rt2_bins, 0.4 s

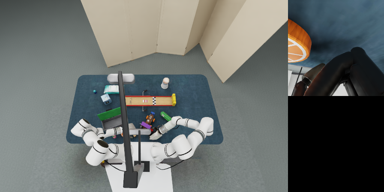R 190 -80 35, 60 14 -79, -75 44 -50, 22, tips -17 97 116, -34 122 143, -32 80 87, -42 81 67, -56 83 55. L 147 81 13, -58 -34 -74, 51 -86 0, 36, tips -3 93 122, 13 129 146, 18 80 84, 35 78 77, 50 82 63. Camera -43 -29 1260, 43 1 -90, -2 -100 -2

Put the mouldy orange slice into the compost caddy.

0 128 128 128 128 128 128 243 128 128 128 128 128 128 128 128 128 128 128 128 128 128 128 151 136 175 130 136 142 137 128 127 129 128 129 128 128 128 128 128 128 128 128 128 128
